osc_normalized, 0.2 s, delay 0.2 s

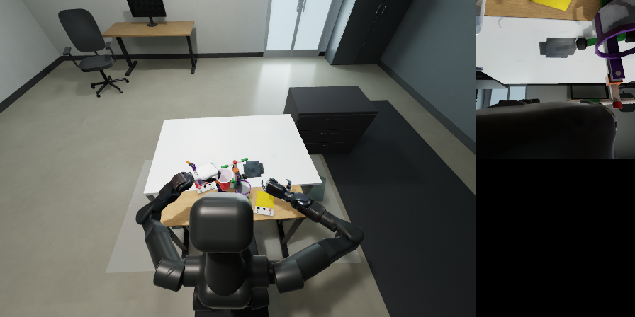R 476 -195 231, 80 16 -57, -18 98 3, 53, tips -55 86 167, -60 155 180, -50 91 113, -69 94 108, -86 95 101. L 454 87 280, 15 -23 -96, 53 -80 28, 5, tips -4 123 149, -3 155 158, 16 107 102, 27 112 103, 43 113 105. Camera -95 -35 1141, 63 1 -78, 2 -100 0

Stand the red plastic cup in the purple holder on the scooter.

[0.000, 0.000, 0.000, 0.000, 0.000, 0.000, -0.39, 0.000, 0.000, 0.000, 0.000, 0.000, 0.000, 0.000, 0.000, 0.000, 0.000, 0.000, 0.000, 0.000, 0.000, 0.000, 0.046, -0.136, -0.069, -0.007, -0.012, 0.085, 0.96, 0.000, 0.000, 0.000, 0.000, 0.000, 0.000, 0.000, 0.000, 0.000, 0.000, 0.000, 0.000, 0.000, 0.000, 0.000]
